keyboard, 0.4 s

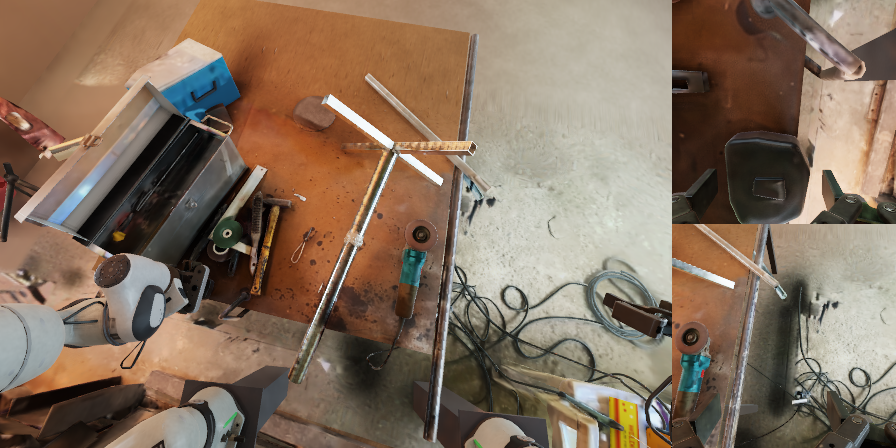R 494 522 38, 3 87 50, 99 4 -12, 88. L -455 903 105, 0 100 0, -14 0 -99, 87. Camera 934, -3 94 33, 100 3 0

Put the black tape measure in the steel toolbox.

L> f5 s1
